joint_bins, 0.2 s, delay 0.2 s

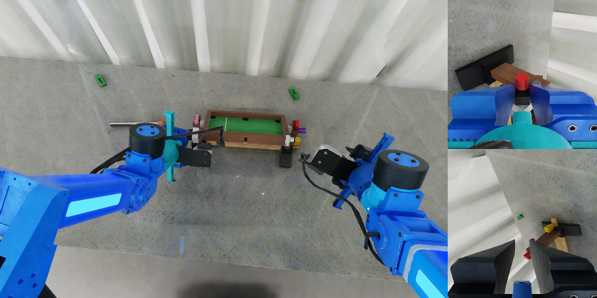R joints -1 81 30 12 -3 -69, 368 -254 186, 77 0 -64, -59 37 -71, 19. L joints -16 114 43 32 6 84, 434 104 114, 73 -31 -61, 63 -6 77, 18. Camera 138 -2 750, 38 2 -92, 4 -100 0

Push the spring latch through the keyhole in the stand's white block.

128 128 128 128 128 128 59 127 128 128 127 127 128 100
